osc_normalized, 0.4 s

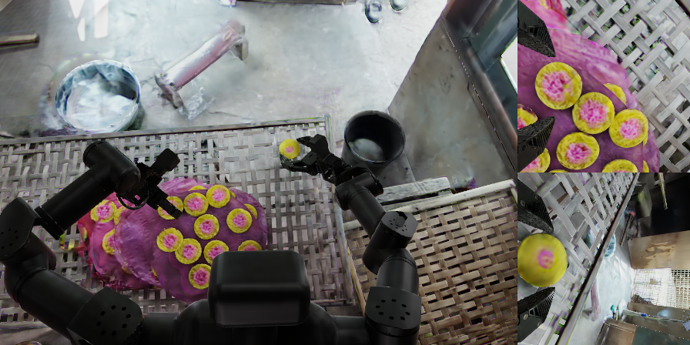R 620 -88 -3, 59 63 -50, 71 -70 -5, 82. L 381 289 70, 3 -15 -99, -63 -77 9, 88. Camera 31 -18 1283, 36 2 -93, 1 -100 -2

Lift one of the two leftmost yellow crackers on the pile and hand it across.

[-0.002, 0.012, 0.007, 0.001, -0.003, 0.002, -0.74, 0.002, 0.000, 0.001, 0.000, 0.000, 0.000, -0.85]
